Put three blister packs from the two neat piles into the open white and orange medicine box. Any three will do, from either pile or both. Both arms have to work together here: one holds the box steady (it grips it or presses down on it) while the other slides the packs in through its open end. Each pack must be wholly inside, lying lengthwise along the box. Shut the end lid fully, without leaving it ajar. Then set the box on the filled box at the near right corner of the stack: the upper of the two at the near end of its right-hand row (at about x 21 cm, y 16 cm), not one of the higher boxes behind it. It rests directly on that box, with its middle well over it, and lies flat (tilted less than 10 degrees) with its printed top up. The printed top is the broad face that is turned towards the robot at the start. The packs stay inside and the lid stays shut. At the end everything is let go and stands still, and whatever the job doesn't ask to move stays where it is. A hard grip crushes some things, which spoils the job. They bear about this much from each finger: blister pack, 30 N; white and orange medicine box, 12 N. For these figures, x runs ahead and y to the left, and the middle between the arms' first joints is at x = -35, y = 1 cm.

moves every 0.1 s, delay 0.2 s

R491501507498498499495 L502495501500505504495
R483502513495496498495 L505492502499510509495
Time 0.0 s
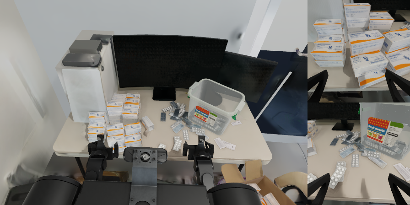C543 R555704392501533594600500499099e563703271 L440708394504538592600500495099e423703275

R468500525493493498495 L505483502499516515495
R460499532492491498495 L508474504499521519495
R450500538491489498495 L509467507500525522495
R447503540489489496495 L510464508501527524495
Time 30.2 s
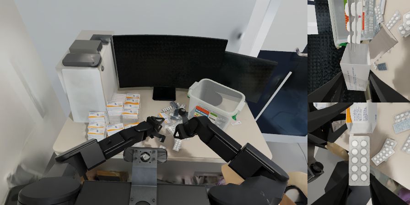C543 R530694394455586525584532543033e607658327 L514695418572525565482597482040e414669348

R497500501
R497499500
hold
hold
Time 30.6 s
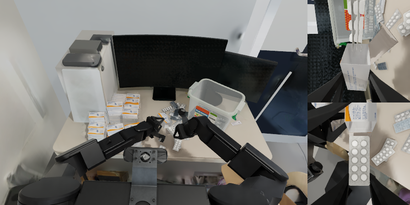C543 R530695394455586525584532543033e606658327 L514695419572525565482597482040e414669348

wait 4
R499501505
R499501509501499499500
R500502509
R500502507
R499503506
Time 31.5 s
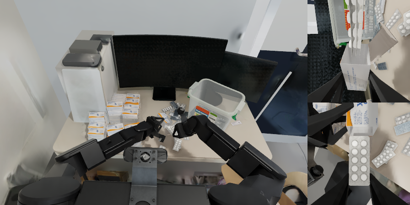C543 R529694396455586525584532544033e605658328 L514695419572525565482597482040e414669348

R498502507
R498501508
R499501508
R500501507 L502500499
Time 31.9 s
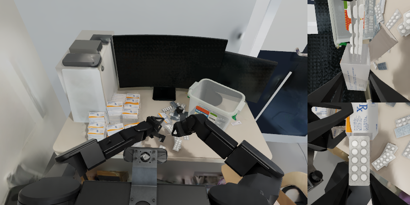C543 R528695398454586524584532544033e604658330 L514695419571525565482597482040e414669348

R501501505 L502499498
R502500504 L502499498
R502500503 L502500499
R502501503 L501500499
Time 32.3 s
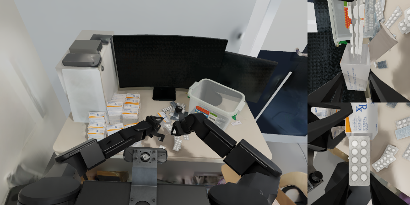C543 R527695399454586524584532544033e603658331 L513695420571525566482597482040e414669348

R502500503
R502500502
R502500502
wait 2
R503500500
R506500499500500501500
R506500498
R505501498
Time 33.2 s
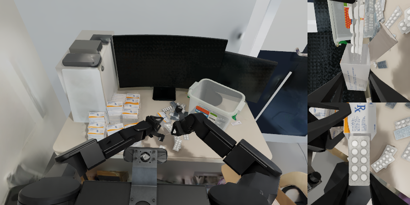C543 R527695399455586524584531544033e603658331 L513695420571525566482597482040e414669348

R504501497
R504501497
R504501497
R504501497
R504500498
R504500499
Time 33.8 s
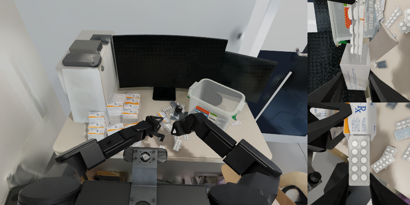C543 R527695399454586525584532545033e603658331 L512695420571525566482597482040e414669348

R502500498
R501502497 L500498501
R500502497 L499498502
R500503497 L499498502
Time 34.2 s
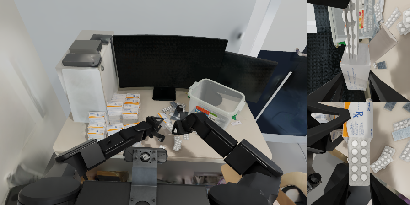C543 R528695400454585526584532544033e604658331 L513696419571526566482597482040e414669348

R500502498
R500501498
hold
hold
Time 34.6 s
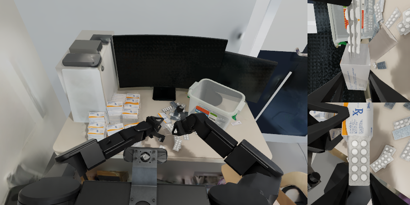C543 R528695399454585525584532544033e603658331 L513696419571526565482597482040e414669348

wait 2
R490503510500501498500
R482505521500503497500
R478506527
R478503528
R488501522
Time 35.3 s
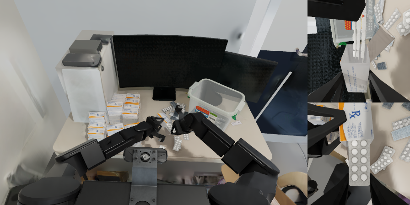C543 R526697402457587525585531542033e601658333 L513696419571526565482597482040e414669348

R491500516
R494499510
R495498508
R496498507502499499514
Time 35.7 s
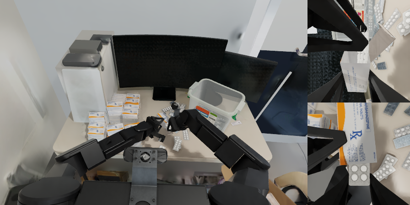C543 R523698408457587525586531541033e596659338 L513696419571526565482597482039e414669348

R495497507502499499513
R496497507501500499509
R495496507
R494497504
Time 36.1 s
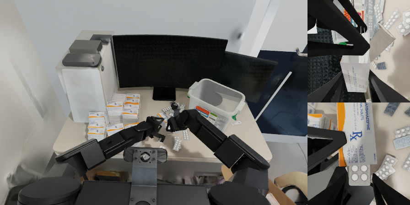C543 R523699408457587525586530542044e596659338 L513696419571526565482597482039e414669348

R496500501
hold
hold
R506500488505502503500
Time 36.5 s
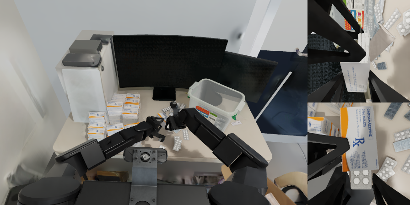C543 R521698409457587526586530542044e595658339 L513696419571526565482597482039e414669348

R513501475510504505500
R512504469506501504500
R520509483506502504500
R521503502513504507500
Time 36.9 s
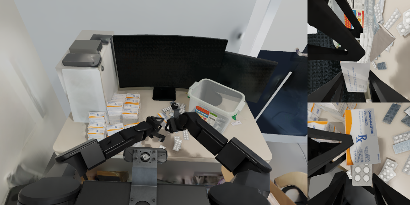C543 R521697408455582534586529542044e597660336 L513696419571526565482597482039e414669348

R518505507508503504500
R511513507
R500507517
R492502522
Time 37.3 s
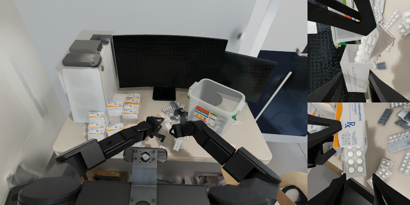C543 R527701406452576544585529543044e602664327 L513696419571526565482597482039e414669348

R492498518
R496501511
R499502505 L502499499
R499502502 L502499498
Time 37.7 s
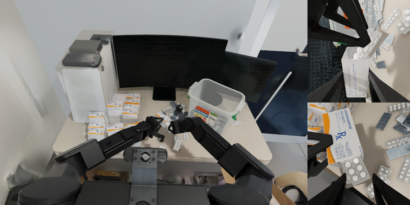C543 R525701412452575545586530542044e599664331 L513696420571526566481597482039e414669348

R507499488500500500495 L502499499
R514496475500500501495 L502499499
R512496477501499501492 L502499499
R515497477506497501492 L502499499
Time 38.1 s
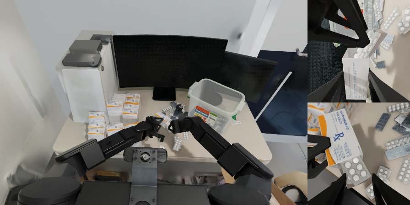C543 R526701412452575545586529542042e599664331 L513696419571526566481597482039e414669348

R512491477513494502492 L502499499
R512492475515492501492e523502468 L501499499486495486500
R512496479513493501492e519502471 L500499500473490473500
R506495486513493502492 L499501500470487469500
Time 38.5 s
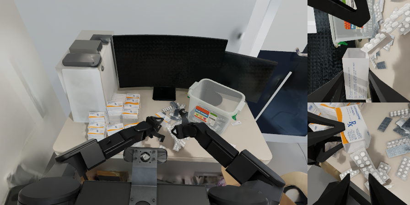C543 R528699404448569551582524551029e605664323 L513695419571526565486596477039e414670347

R506495488514493501492 L499507498467487469500
R506497493513494501492 L497507500467487469500
R504500495513493501493 L495506502468487470500
R502500501511495501494 L494508502472488475500
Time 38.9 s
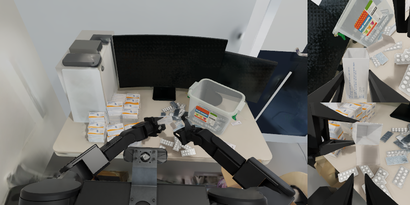C543 R529697401441556558576514564017e610664316 L515693419573525564531571437039e418679341

R506505505507498499500 L494512502478490481500
R505506506505498499500 L495513501482492485500
R501504504504498500500 L495513501484494488500
R503504503 L495512501490496494500
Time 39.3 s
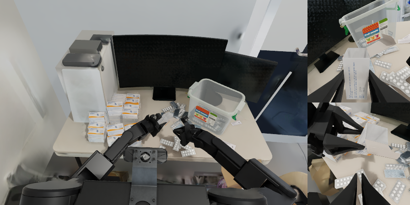C543 R527694402435544562570503571007e610664315 L515692419572523565558530424039e424686334

R500501503503499500500 L495516501495498499500
R497499504505497501500 L496519500497499501500
R496499505504497501500 L496522499497499501500
R497500505503499500500 L497521498497499501500
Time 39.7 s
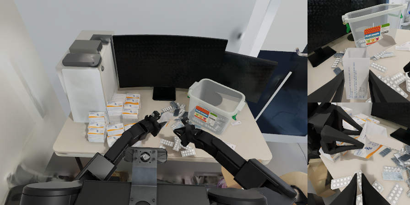C543 R527695403433541562568499573007e610664316 L514692419572523565563518424039e426688332

R499500503 L497518498497499502500
L497515499497499502500
L498512499
L498512499
